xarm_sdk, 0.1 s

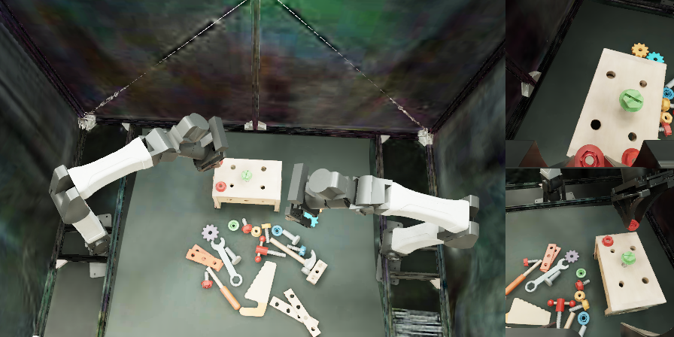R 64 -130 265, 15 75 -64, 98 -19 1, 74. L 222 90 184, 19 -65 -74, -96 -28 -1, 31. Camera -274 -38 1347, 38 1 -93, 2 -100 0
right.set_servo_cartesian([64.2, -130.3, 264.6, 179.2, -50.0, 79.6])
right.set_gripper_position(850)
left.set_servo_cartesian([221.7, 90.2, 184.3, -179.2, -42.4, -74.4])
left.set_gripper_position(350)

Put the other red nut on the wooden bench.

right.set_servo_cartesian([64.2, -130.4, 264.5, 179.2, -49.9, 79.6])
left.set_servo_cartesian([223.0, 77.9, 166.1, -180.4, -40.3, -73.2])
left.set_gripper_position(0)
